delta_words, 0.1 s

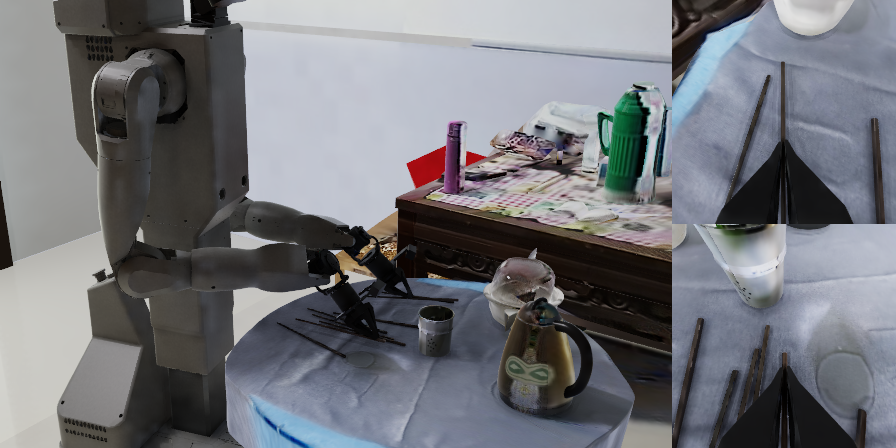R 93 914 1713, 61 73 -32, -45 -1 -89, 5. L 196 909 1934, 70 71 -7, -11 0 -99, 4. Camera 941, 0 34 94, 100 0 0

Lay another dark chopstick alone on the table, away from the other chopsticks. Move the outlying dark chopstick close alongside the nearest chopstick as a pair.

R right 1 up 19 near 5 cw 1 tipright 1 close 5 L up 17 tipaway 0 close 4
